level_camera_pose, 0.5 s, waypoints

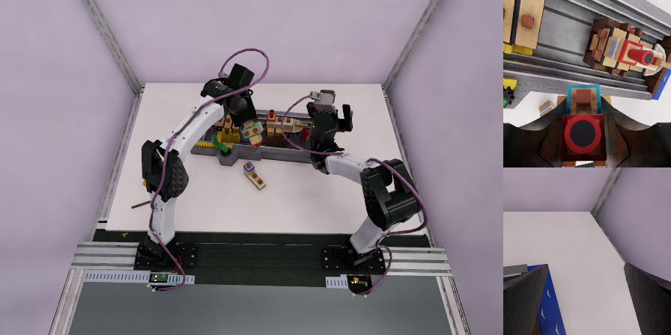R 284 726 614, 49 0 87, 80 -39 -45, 85. L -19 748 596, 22 83 51, 92 -35 17, 31. Camera 935, -1 88 48, 100 2 0
R571682404549500587580461455085 L495687399522583551592465517031

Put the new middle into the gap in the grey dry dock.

R571680408548497588581464454086 L494684398525582552592464513000
